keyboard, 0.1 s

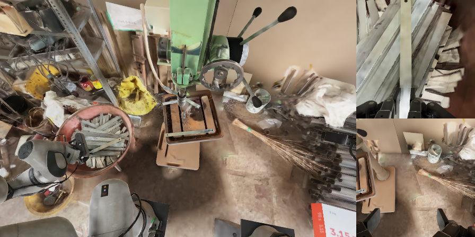R 488 481 175, 7 86 50, 98 2 -17, 89. L -506 933 249, 16 96 23, 42 14 -90, 20. Camera 916, 0 90 45, 100 0 0

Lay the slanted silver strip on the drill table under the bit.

L> r4 w1 x20
